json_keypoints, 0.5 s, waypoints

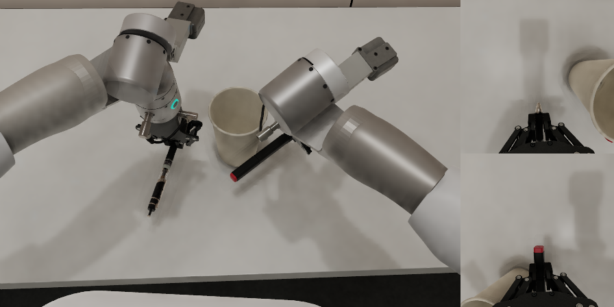R 567 -65 69, 40 -3 -92, -69 -67 -28, 12. L 542 110 61, 20 -4 -98, -16 -99 1, 11. Camera 55 -6 855, 51 4 -86, 7 -100 0
{"right": {"points": [518.8, -61.3, 179.3, 577.5, -54.3, 73.6, 555.6, -75.5, 64.8]}, "left": {"points": [517.8, 114.8, 178.6, 539.7, 94.8, 61.4, 544.8, 125.0, 61.2]}}

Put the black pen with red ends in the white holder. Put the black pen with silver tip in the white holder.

{"right": {"points": [478.3, -69.4, 235.3, 567.8, -49.8, 157.1, 562.7, -67.5, 149.4]}, "left": {"points": [470.9, 177.8, 217.8, 538.1, 128.7, 130.7, 545.5, 147.2, 128.4]}}
